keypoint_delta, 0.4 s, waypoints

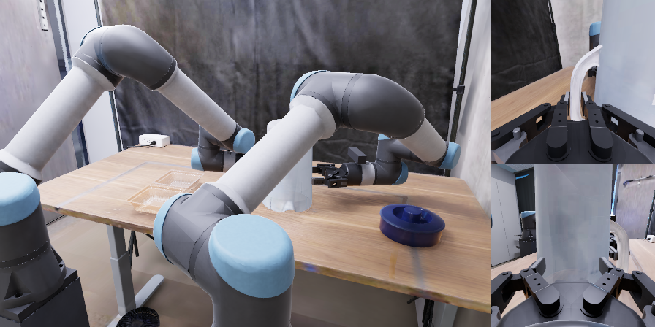R 205 389 968, -100 0 -5, -5 -1 100, 85. L 117 397 1074, 99 10 5, 5 8 -100, 17. Camera 486, 0 34 94, 100 0 0

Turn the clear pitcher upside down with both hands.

R501505499499498495499499504 L501503501500499518501501484
